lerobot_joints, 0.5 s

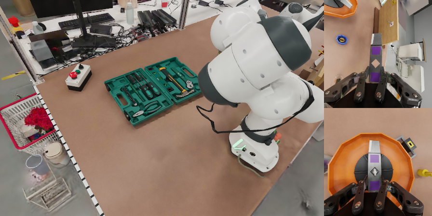R joints 21 26 38 -120 -45 133 96, 340 -62 91, 23 -14 -96, -12 -99 11, 44. L joints 90 64 -117 -165 12 115 18, 131 269 247, -57 -38 -73, -75 -13 65, 44. Camera -51 1145 757, 46 -46 -76, -63 -77 8
{"right_j1.pos": 21.0, "right_j2.pos": 26.2, "right_j3.pos": 37.6, "right_j4.pos": -120.5, "right_j5.pos": -45.0, "right_j6.pos": 133.4, "right_j7.pos": 95.8, "right_grip.pos": 50, "left_j1.pos": 89.5, "left_j2.pos": 63.8, "left_j3.pos": -117.2, "left_j4.pos": -164.8, "left_j5.pos": 12.1, "left_j6.pos": 115.3, "left_j7.pos": 17.6, "left_grip.pos": 50}

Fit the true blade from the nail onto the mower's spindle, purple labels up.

{"right_j1.pos": 21.0, "right_j2.pos": 26.1, "right_j3.pos": 37.6, "right_j4.pos": -120.5, "right_j5.pos": -45.0, "right_j6.pos": 133.4, "right_j7.pos": 95.8, "right_grip.pos": 70, "left_j1.pos": 71.1, "left_j2.pos": 55.8, "left_j3.pos": -110.4, "left_j4.pos": -158.8, "left_j5.pos": 7.4, "left_j6.pos": 125.7, "left_j7.pos": 15.9, "left_grip.pos": 4}
